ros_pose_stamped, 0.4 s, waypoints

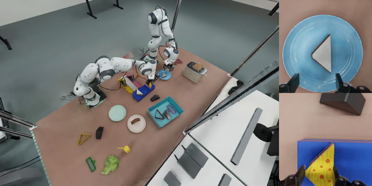R 330 114 114, 0 0 -100, 0 -100 0, 50. L 322 473 92, -13 4 -99, -89 -44 10, 65. Camera 871 -572 1204, -40 38 -83, 68 73 0
right_pose: {position: {x: 0.3305, y: 0.1139, z: 0.1144}, orientation: {x: -1.000, y: -0.001, z: 0.002, w: 0.000}}
right_gripper: {position: 0.0501}
left_pose: {position: {x: 0.3217, y: 0.4727, z: 0.0919}, orientation: {x: 0.847, y: -0.528, z: -0.064, w: 0.018}}
left_gripper: {position: 0.0648}

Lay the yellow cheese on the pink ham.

right_pose: {position: {x: 0.3287, y: 0.1115, z: 0.1092}, orientation: {x: -1.000, y: -0.001, z: 0.003, w: 0.000}}
left_pose: {position: {x: 0.3217, y: 0.4728, z: 0.0919}, orientation: {x: 0.846, y: -0.528, z: -0.063, w: 0.018}}
left_gripper: {position: 0.0646}
